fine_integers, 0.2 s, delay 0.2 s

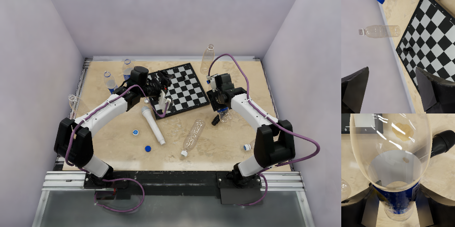R 350 -239 114, 53 -3 -85, 32 -92 23, 50. L 384 18 233, 37 -82 -44, -42 28 -86, 77. Camera -161 1 968, 47 1 -88, 0 -100 -1
34992,-23855,11428,28382,5690,8072,5003,38390,1780,23326,-8908,24444,-16158,7692

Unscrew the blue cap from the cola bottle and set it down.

41238,-17253,15100,22277,12900,12675,872,38537,1444,23355,-7717,24326,-16799,7783
